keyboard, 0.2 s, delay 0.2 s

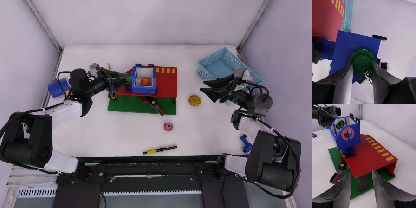R 206 586 393, -87 -13 48, 49 -1 87, 33. L -128 625 458, 75 14 65, -1 -98 21, 26. Camera 837, 1 88 47, 100 -1 0

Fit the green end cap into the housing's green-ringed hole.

R> x1 L> i6 x26
